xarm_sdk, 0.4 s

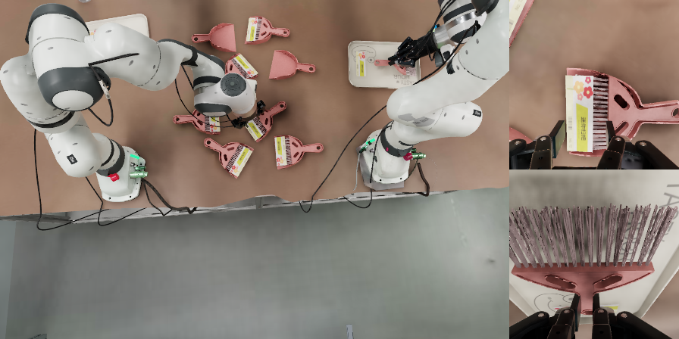R 358 -606 47, 5 63 -77, -99 12 4, 17. L 125 -2 66, 8 -14 -99, 50 -85 16, 51. Camera -315 8 1161, 22 -1 -98, -7 -100 -1
right.set_servo_cartesian([358.1, -606.4, 46.6, 177.3, 39.4, -98.3])
right.set_gripper_position(166)
left.set_servo_cartesian([124.6, -2.4, 66.3, 170.8, 0.0, 30.2])
left.set_gripper_position(488)

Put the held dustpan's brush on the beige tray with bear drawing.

right.set_servo_cartesian([366.8, -610.3, 38.5, 179.9, 39.2, -96.6])
right.set_gripper_position(462)
left.set_gripper_position(487)
